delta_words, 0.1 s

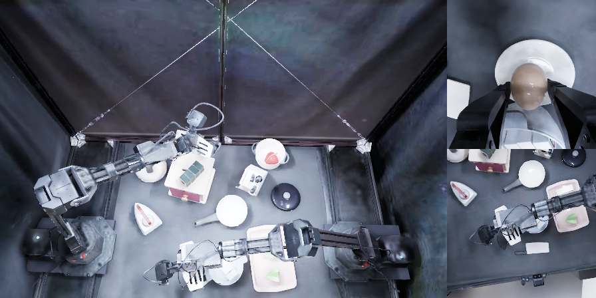R -67 1214 138, 7 99 -11, -25 12 96, 41. L -29 1058 563, 54 66 53, -81 24 53, 66. Camera 1242, 2 89 45, 100 -2 0

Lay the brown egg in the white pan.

R left 4 up 1 near 1 tipleft 1 close 41 L right 0 tipaway 0 open 1
